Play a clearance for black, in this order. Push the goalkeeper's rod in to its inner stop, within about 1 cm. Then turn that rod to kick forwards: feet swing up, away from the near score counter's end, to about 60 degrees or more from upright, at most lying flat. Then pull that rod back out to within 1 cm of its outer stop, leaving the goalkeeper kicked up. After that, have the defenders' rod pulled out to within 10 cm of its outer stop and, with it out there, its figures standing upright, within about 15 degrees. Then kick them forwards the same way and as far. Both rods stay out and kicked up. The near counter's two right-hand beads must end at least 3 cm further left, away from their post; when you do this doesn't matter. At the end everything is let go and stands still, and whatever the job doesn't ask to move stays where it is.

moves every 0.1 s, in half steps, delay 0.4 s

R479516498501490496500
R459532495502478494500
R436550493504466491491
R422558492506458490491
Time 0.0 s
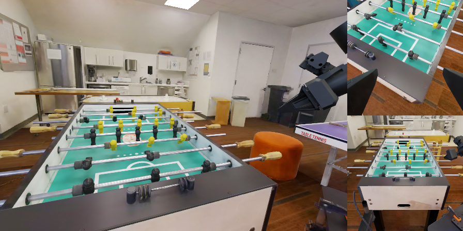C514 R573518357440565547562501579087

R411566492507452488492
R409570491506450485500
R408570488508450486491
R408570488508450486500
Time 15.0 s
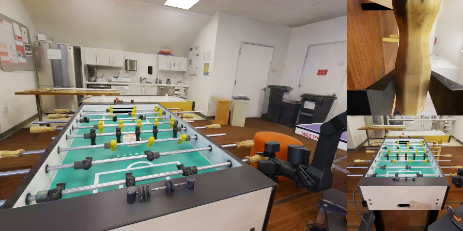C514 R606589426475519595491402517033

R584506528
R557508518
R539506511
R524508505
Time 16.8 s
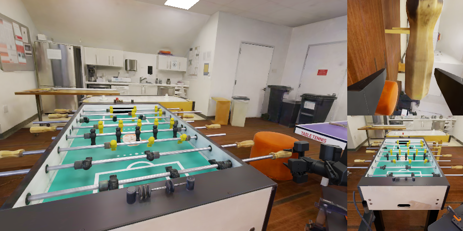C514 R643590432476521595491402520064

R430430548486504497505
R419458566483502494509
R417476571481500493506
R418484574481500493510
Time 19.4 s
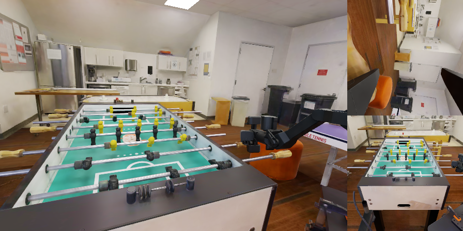C514 R605572466494519598492402518083

R595514532
R593516531497500497500
R591514530
R591514530
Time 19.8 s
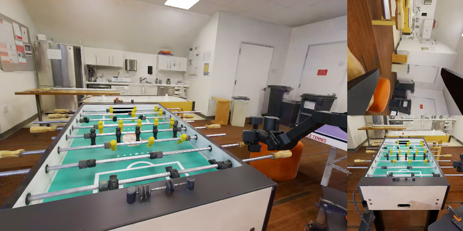C514 R608572469492516598494401515082

R591514530
R582516525
R572516523
R551516517
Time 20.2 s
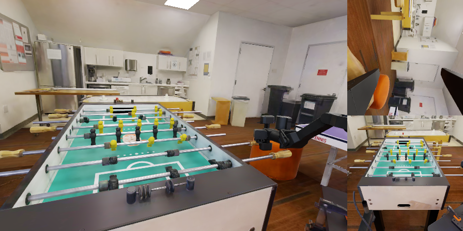C514 R629572476493516598493401515082

R536518512
R519500501
R506482496
R503472493
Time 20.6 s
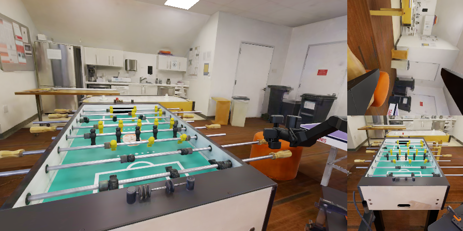C514 R643572481493516598493401515082

R500464494
R501472496
R498490499
R500504500
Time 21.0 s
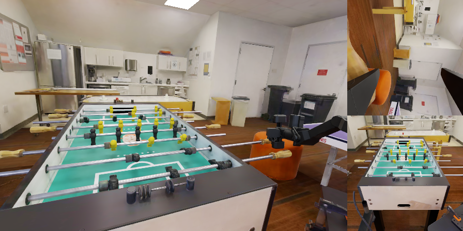C514 R648572482493519598494402519082

hold
hold
hold
R470496482495502509500
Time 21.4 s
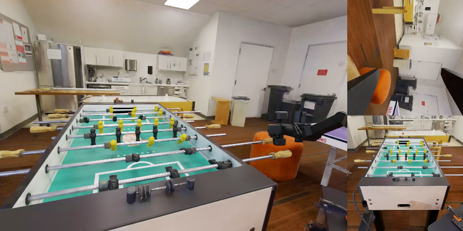C514 R648567482494519598494402519082

R440494466491504518500
R404492448484506530500
R389490438481508538500
R381488431480510542500
R375490429480510542500
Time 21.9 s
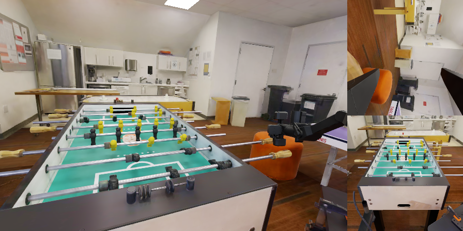C514 R645567480494522597496402521082

R375490429478508541500
R377488430478508541500
R375488429478510541500
R375488429478510541500
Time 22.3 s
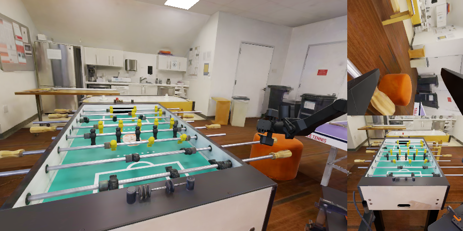C514 R623564467493532595522408533082

R377490430480510542500
R379490430480510542500
R378496432480510542500
R377502434478508541500
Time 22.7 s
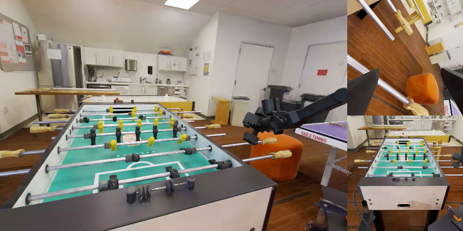C514 R598561453490544589548423543082

R378512438478508541493
R381520442478510541493
R382526444481508540488
R387532448481508538500
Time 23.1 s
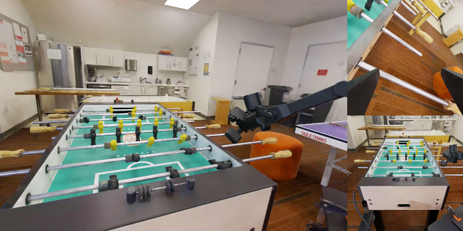C514 R577560441484551584567443547082

R389540449479508537487
R391542454479510537500
R407540462483508532490
R420534467487506527500
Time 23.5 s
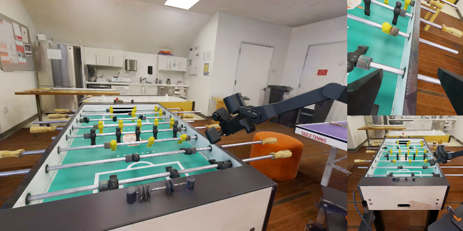C514 R550564428473557577584474548068

R457518484492502514500
R486504497498502506500
hold
hold
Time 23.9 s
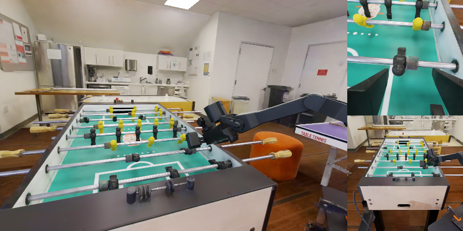C514 R532572419465560572589498545058

hold
hold
R495520509500500500495
R491546522500500500495
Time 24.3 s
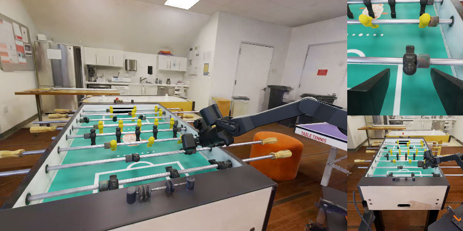C514 R528574418463560571590505543054

R489550530500500500491
R488544532500500500495
R487520523502500501495
R492512516
R495506507500500500481
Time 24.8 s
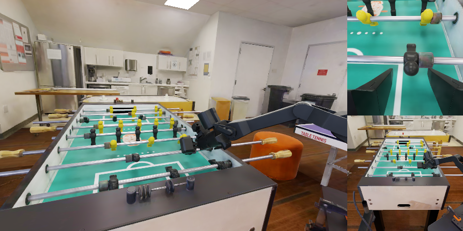C514 R527578419463559571590505543046

R500502504500500500481
R500500500500500500494
hold
hold
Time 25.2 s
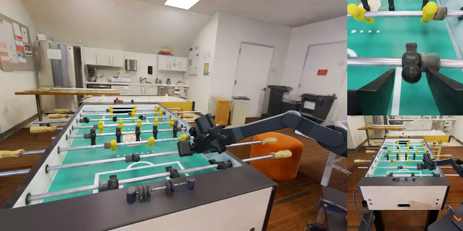C514 R525585424463559572590504543035

hold
R500490506504500501504
R499482513507500503500
R498480516511500504500
R500478523513500505500
R499482530515502506500
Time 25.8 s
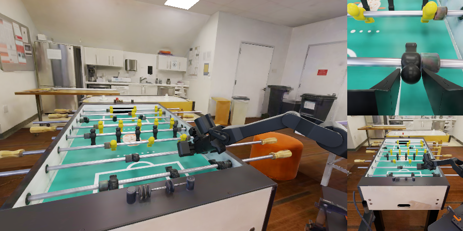C514 R525585424463559572590504543026

R502486533517502506500
R505494521511502504500
R505502508
hold
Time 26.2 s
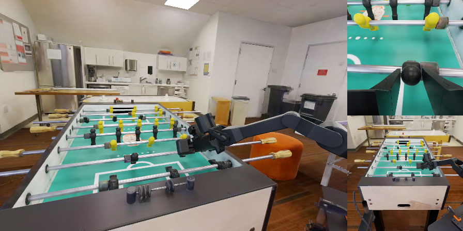C514 R523581426460553575589504545026

hold
hold
hold
hold
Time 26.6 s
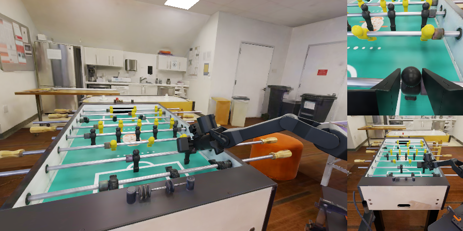C514 R523580430459547578590504544025

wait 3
R504502491493500497500
R508506479485500494500
R509514476483500494500
R506520474483498494500
R502524479486498497500
R502528484490500498500
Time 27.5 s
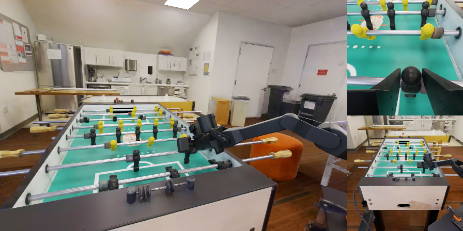C514 R524580429460549577590503544025

R500518489494500500500
R497512492
R497508497
R498506499
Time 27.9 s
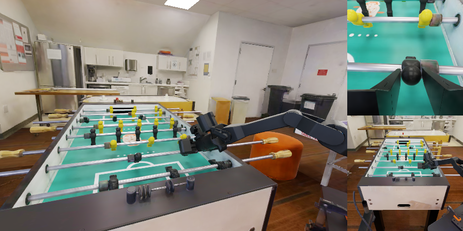C514 R526583426463558573590503543025

R498504499
R497502497
R497502497
hold
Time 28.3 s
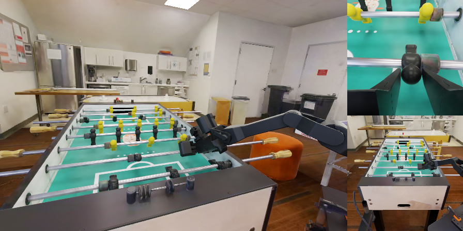C514 R526584425464559572590503543025

hold
hold
hold
R500500500500500500517
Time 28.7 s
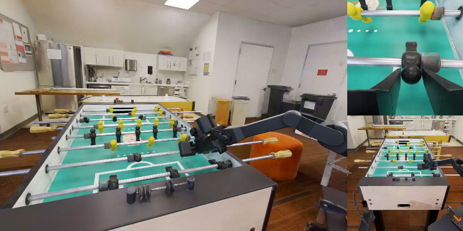C514 R526585425464559572590504543025

R500498500500500500517
R509484482500500500519
R517470466501500498505
R524448454501500498517
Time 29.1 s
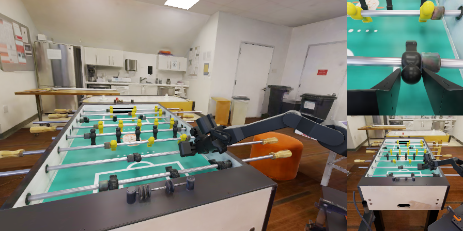C514 R526585425463560571590504543028

R527432451502500501512
R530422449502500501521
R529416451500500500512
R526426459500500500516
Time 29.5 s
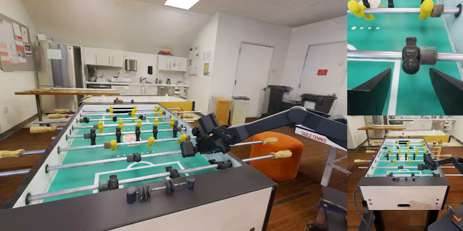C514 R528584421463561570590504544051

R522436464500502500507
R514466480501502498505
R507488494
hold
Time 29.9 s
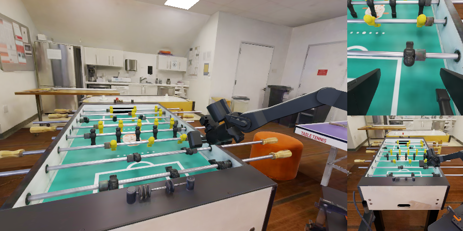C514 R533567410462560570590504544080

hold
R501496503
R501496503
R501496503
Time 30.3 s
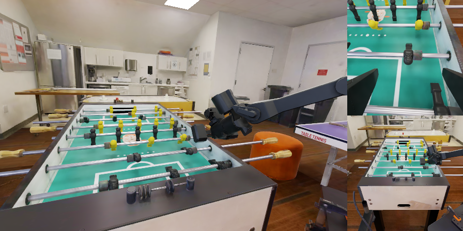C514 R535561406463560571590505543085

hold
hold
hold
hold
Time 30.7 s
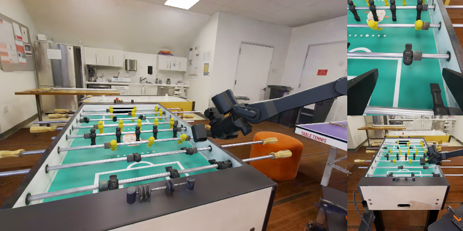C514 R535561407463560571590504543085

hold
hold
hold
hold
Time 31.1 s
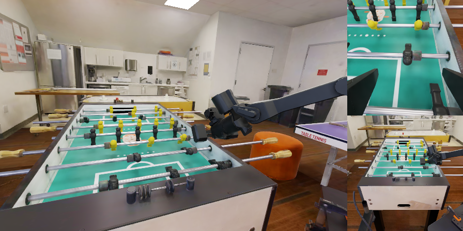C514 R535561407463560571590504543085

hold
hold
hold
hold
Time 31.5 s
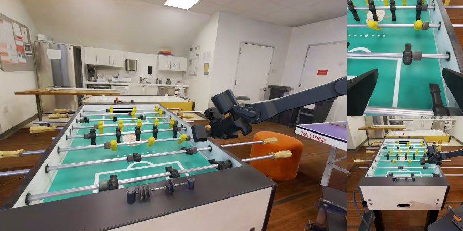C514 R535561407463560571590504543085

hold
hold
hold
hold
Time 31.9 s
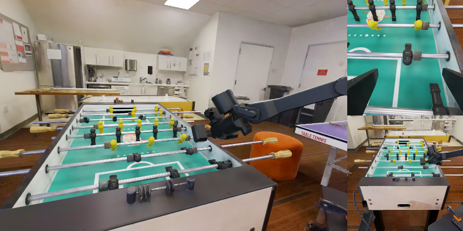C514 R535561407463560571590504543085

done
